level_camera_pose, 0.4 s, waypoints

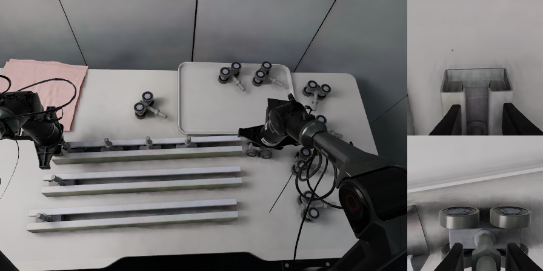R 236 780 345, 3 99 15, 99 -1 -11, 30. L -325 789 315, 0 100 1, -9 -1 100, 30. Camera 843, 8 90 42, 100 -9 0
R559695336503599515599499489030 L419697329500600501491499600030

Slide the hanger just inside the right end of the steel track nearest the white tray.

R559695336503599514599499485000 L419701327501600497492503600030
